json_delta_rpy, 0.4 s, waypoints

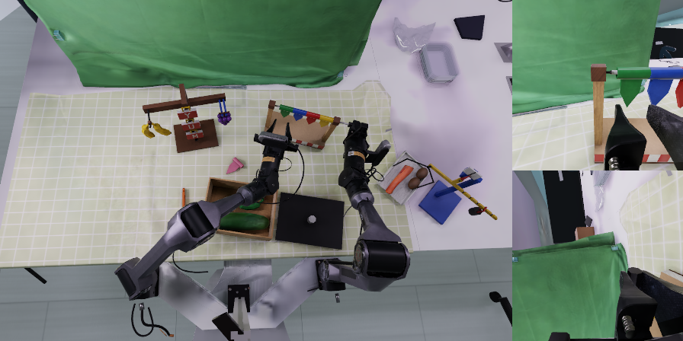R 436 -380 185, 90 -26 -34, -32 10 -94, 17. L 463 -149 145, 95 -29 -10, -29 -96 -1, 35. Camera 22 1 1045, 30 -7 -95, -4 -100 6

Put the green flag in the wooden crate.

{"right": {"position": {"x": 0.0, "y": 0.1, "z": -0.1}, "grip": 0.11}, "left": {"position": {"x": -1.9, "y": -3.6, "z": 8.8}, "rotation": {"roll": -0.9, "pitch": -0.6, "yaw": 0.2}, "grip": 0.37}}
